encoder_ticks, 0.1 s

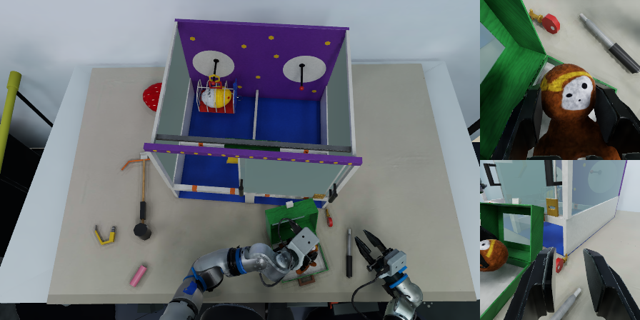R joints 6 -61 -3 30 73 -24 72, 239 -329 103, 85 53 -1, 53 -85 0, 29. L joints -63 2 -53 4 -91 53 60, 223 -190 62, 36 -60 -72, -77 -62 13, 44. Camera 75 -10 1044, 39 1 -92, -2 -100 -1
2120,1356,2014,2388,2873,1779,2863,29,1334,2076,1446,2089,1013,2652,2730,44

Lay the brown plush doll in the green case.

2120,1356,2014,2388,2873,1779,2863,30,1326,2061,1443,2106,1025,2643,2731,37
